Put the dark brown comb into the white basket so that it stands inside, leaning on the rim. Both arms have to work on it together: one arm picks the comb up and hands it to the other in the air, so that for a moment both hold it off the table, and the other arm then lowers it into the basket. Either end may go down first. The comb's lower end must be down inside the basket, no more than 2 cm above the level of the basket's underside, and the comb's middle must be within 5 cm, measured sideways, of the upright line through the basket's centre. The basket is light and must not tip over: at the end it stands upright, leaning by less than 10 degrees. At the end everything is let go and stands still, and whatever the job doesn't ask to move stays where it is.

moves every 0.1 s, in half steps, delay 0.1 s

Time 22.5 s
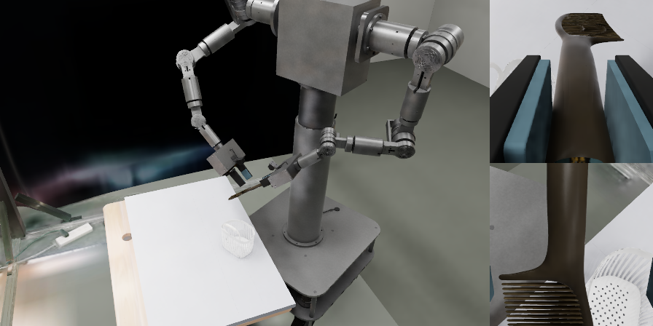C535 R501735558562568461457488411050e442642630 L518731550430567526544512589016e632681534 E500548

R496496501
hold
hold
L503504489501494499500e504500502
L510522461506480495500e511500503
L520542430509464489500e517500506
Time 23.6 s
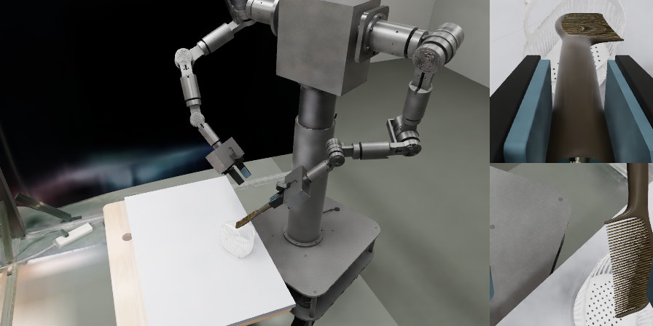C535 R500734558562568460456488411050e441641631 L525741532431572508511500599016e638681537 E500548

hold
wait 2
L496512498
L490522498499502501500
L490526501
L492518500497502500500
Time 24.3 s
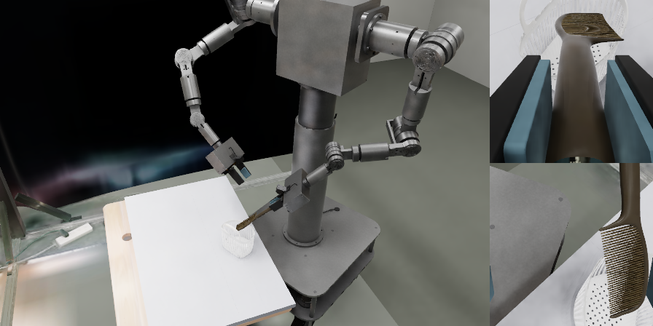C535 R500734558562568460456488411050e441641631 L524746532430571508513501599016e636681536 E500548

L492518500
L489522500500504500500e487498480
L487524498e484498477
L492518497
L493518501497502500500
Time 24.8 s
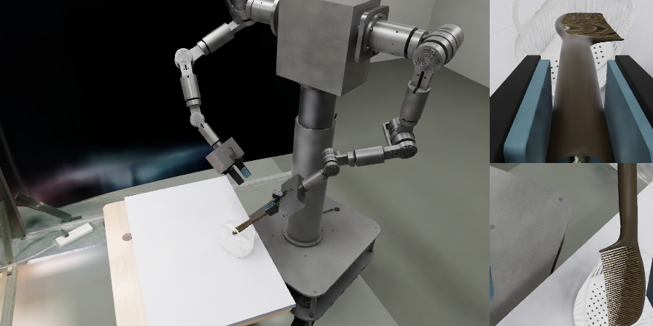C535 R500734558562568460456488411050e441641631 L522751532431572509515502599016e632681534 E500548

L490522501
L490524501
L492516500
L492518500e486498488
L490522501e484496488
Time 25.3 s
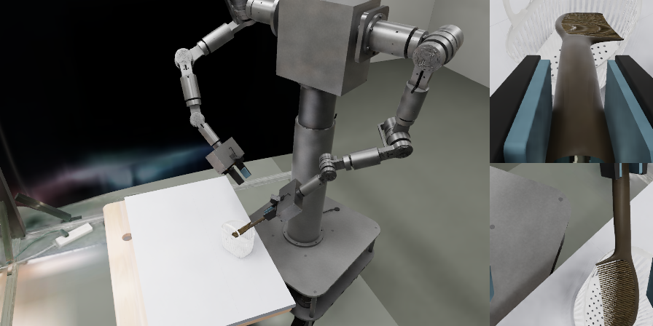C535 R500734558562568460456488411050e441641631 L520757532431571509515502599016e628681534 E500548

L491524502
L493518501
L493518501
L490522501
L490526501
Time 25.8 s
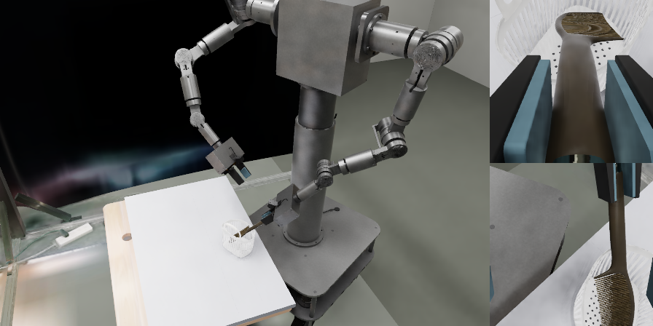C535 R500734558562568460456488411050e441641631 L518763532431572509515502599016e624680533 E500548

L493518501
L493512501
L494510500
L497506500500500500535
L500502500500500500535
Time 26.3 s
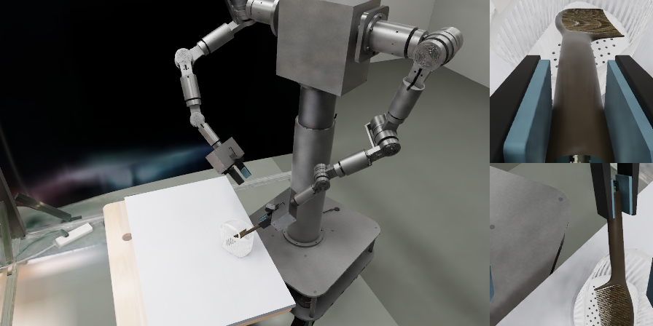C535 R500734558562568460456488411050e441641631 L516767532431572509515503599029e619679534 E500548

L500500500500500500521
hold
hold
hold
hold
L503488500500500500510
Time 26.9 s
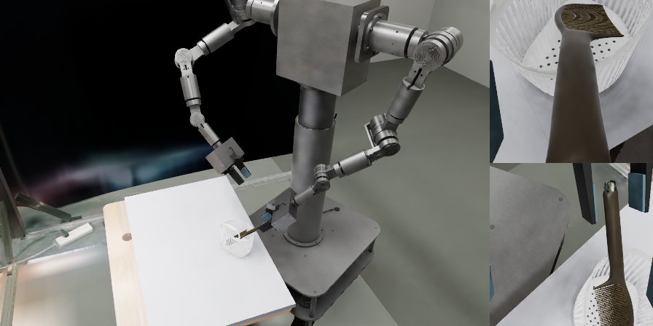C535 R500734558562568460456488411050e441641631 L516767532431572509515503599050e619679534 E500548

L507476499500500500510
L510472499
L511474500e531506480
L508472500e529504479
L510474499
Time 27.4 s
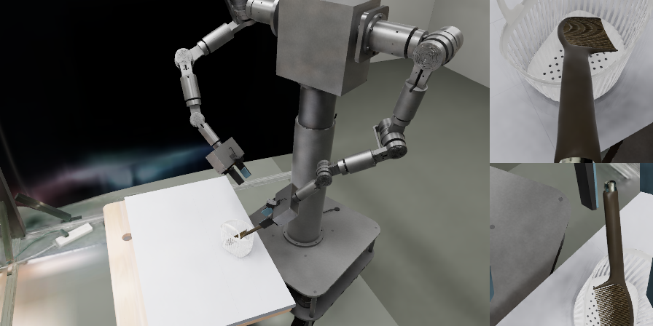C535 R500734558562568460456488411050e441641631 L518760532431571509515503599060e625680531 E500548

L510474499
L510474499
L508474500
L508474500
L510472499
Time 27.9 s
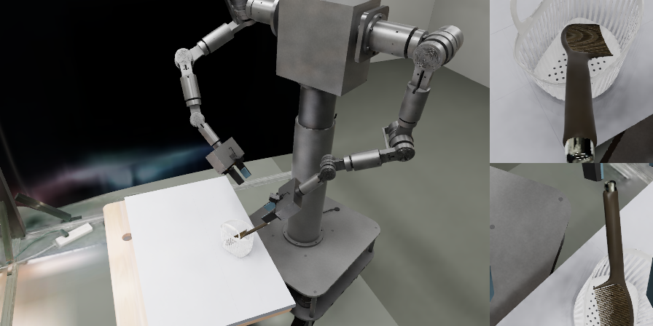C535 R500734558562568460456488411050e441641631 L520753532430571509515503599060e630681529 E500548

L506484500
hold
hold
hold
hold
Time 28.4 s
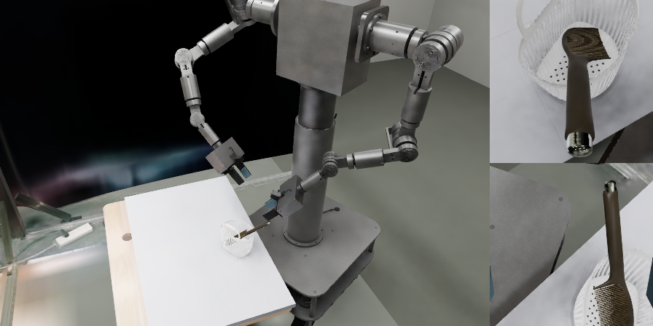C535 R500734558562568460456488411050e441641631 L520751531430571509515503599060e632681529 E500548

hold
hold
hold
hold
hold
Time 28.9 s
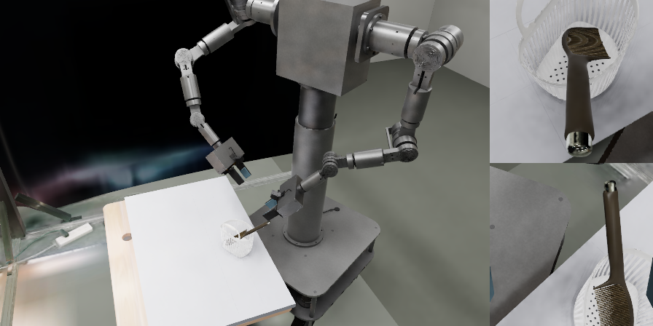C535 R500734558562568460456488411050e441641631 L520751531430571509515503599060e632681529 E500548

hold
hold
hold
hold
hold
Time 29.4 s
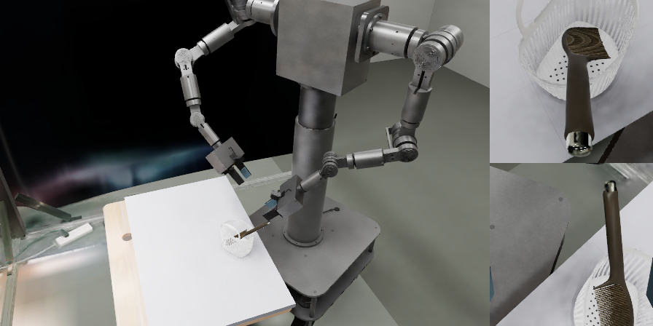C535 R500734558562568460456488411050e441641631 L520751531430571509515503599060e632681529 E500548

done
